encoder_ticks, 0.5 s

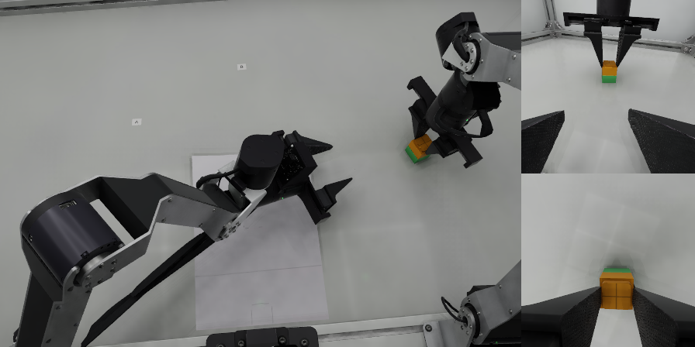R joints -4 106 66 -49 0 67, 322 -313 43, 0 0 -100, -94 -35 0, 31. L joints -51 127 55 50 17 7, 290 -149 54, 32 -88 -35, -94 -34 0, 67. Camera 12 6 704, 39 -4 -92, -9 -100 0
2007,3259,2795,1494,2053,2813,31,1467,3492,2676,2620,2247,2129,67

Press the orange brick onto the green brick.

2007,3260,2785,1507,2054,2814,0,1386,3669,2964,2526,2171,2099,66
